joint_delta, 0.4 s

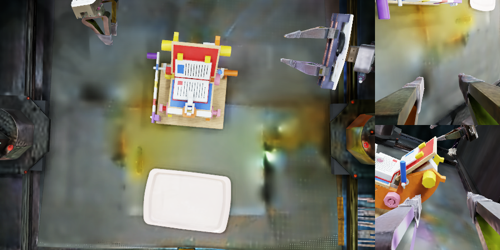R joints -77 -9 66 -74 -81 7, 185 -206 199, 7 100 -1, 92 -6 40, 43. L joints 55 19 -4 -35 101 54, 216 171 179, -67 -22 -71, -74 8 67, 32. Camera -6 -4 846, 4 1 -100, 1 -100 -1

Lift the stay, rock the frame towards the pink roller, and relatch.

R477481509481496519501 L509485513505508503501
